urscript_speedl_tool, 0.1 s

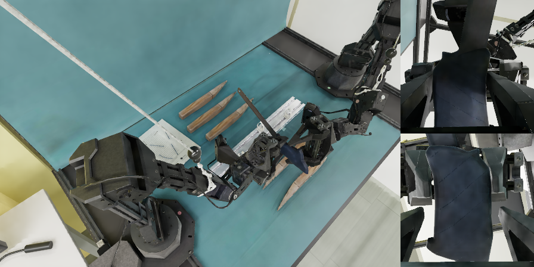R 238 590 342, -93 4 -37, 12 97 -21, 65. L 220 597 366, 75 9 65, -6 -98 20, 45. Camera 792, 0 83 56, 100 0 0

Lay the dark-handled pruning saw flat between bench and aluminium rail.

speedl(in_tool([0.000, 0.000, 0.000, 0.06, -0.02, -0.05]), a=5) # right
rq_move(164) # right
speedl(in_tool([0.000, 0.000, 0.000, 0.00, 0.00, 0.00]), a=5) # left
rq_move(254) # left
